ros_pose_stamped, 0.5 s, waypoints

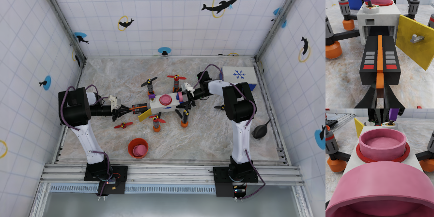R 367 -36 81, -19 94 -27, 98 19 -1, 74. L 319 218 61, 16 -95 -26, -98 -17 2, 7. Camera -172 14 950, 49 2 -87, 1 -100 -2
right_pose: {position: {x: 0.3667, y: -0.0360, z: 0.0806}, orientation: {x: -0.510, y: -0.614, z: -0.380, w: 0.467}}
right_gripper: {position: 0.0742}
left_pose: {position: {x: 0.3189, y: 0.2180, z: 0.0614}, orientation: {x: 0.610, y: -0.505, z: 0.463, w: 0.397}}
left_gripper: {position: 0.0069}

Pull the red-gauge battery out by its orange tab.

right_pose: {position: {x: 0.3674, y: -0.0355, z: 0.0807}, orientation: {x: -0.507, y: -0.617, z: -0.383, w: 0.465}}
right_gripper: {position: 0.0919}
left_pose: {position: {x: 0.3176, y: 0.2280, z: 0.0643}, orientation: {x: 0.620, y: -0.515, z: 0.451, w: 0.383}}
left_gripper: {position: 0.0000}
